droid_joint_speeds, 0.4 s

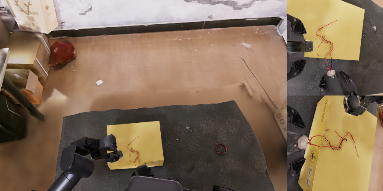R joints -15 -29 71 -125 -69 27 -79, 271 32 138, 61 16 -78, 24 -97 -1, 35. L joints -13 47 -25 -131 -14 57 -78, 359 153 226, 7 -49 -87, -99 -14 0, 21. Camera 50 28 1379, 48 -3 -88, -7 -100 0

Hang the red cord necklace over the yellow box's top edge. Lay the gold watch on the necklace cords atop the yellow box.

[0.03, 0.01, -0.04, 0.00, 0.01, 0.03, 0.01, 0.66, -0.32, -0.29, -0.49, 0.01, -0.24, 0.36, 0.02, 0.88]
